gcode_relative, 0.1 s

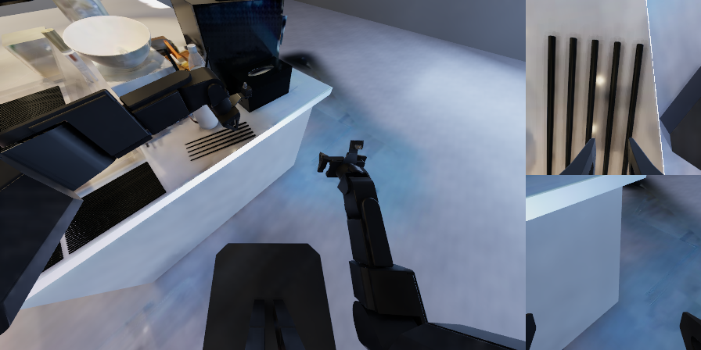R 552 -237 15, 94 0 -35, -1 -100 -1, 99. L 643 136 74, 20 -18 -96, -83 -56 -7, 22. Base. Camera 217 27 451, 50 0 -87, 0 -100 0

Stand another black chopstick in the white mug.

T2 G91 G1 X-5.1 Y-8.0 Z-10.9 A0.5 B2.3 C-1.2 S23.1
